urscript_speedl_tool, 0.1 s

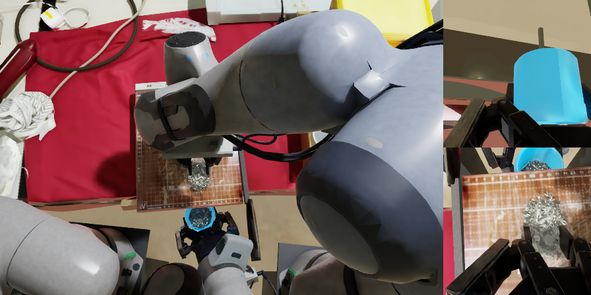R -53 845 227, 2 91 -42, -100 0 -5, 36. L -53 917 130, -27 66 70, -93 0 -36, 72. Camera 907, 0 95 32, 100 0 0

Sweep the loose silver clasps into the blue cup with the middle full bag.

speedl(in_tool([0.011, 0.000, 0.005, 0.00, 0.00, 0.00]), a=5) # right
rq_move(255) # right
speedl(in_tool([0.000, 0.000, 0.000, 0.00, 0.00, 0.00]), a=5) # left
rq_move(164) # left
